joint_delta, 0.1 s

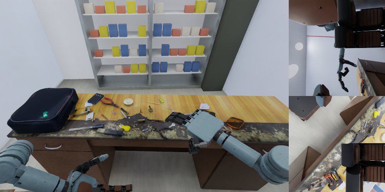R joints 163 -48 -13 124 147 49 90, 420 -181 157, 11 -7 -99, -96 -26 -9, 144, tips -80 -43 124, -125 -203 92, -100 -216 87, -14 -81 61, 5 -92 52. L joints -133 -44 -25 119 -81 -57 26, 256 104 188, 22 -76 61, -39 -64 -66, 147, tips -81 47 121, -118 210 87, -92 223 82, -12 82 62, 8 92 53. Torso joints 136. Base. Camera 56 2 664, 79 0 -61, 0 -100 0

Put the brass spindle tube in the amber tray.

R500500500500500500500499t500500500i500500499m500500500r500500501l500500500 L500500500500500500500501t500500500m500500500r500500499l500500499 B509504500
